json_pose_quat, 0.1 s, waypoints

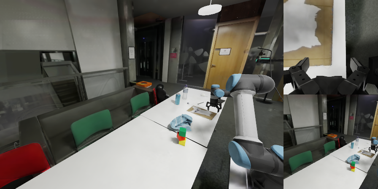R 359 -625 94, -13 1 -99, -99 11 13, 85. Camera 289 706 720, 61 -71 -36, -76 -65 -2
{"arm": {"position": [0.359, -0.625, 0.094], "rotation": [0.043, 0.664, -0.745, -0.048], "gripper": 0.085}}

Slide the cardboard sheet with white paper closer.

{"arm": {"position": [0.339, -0.646, 0.069], "rotation": [0.044, 0.653, -0.754, -0.051]}}
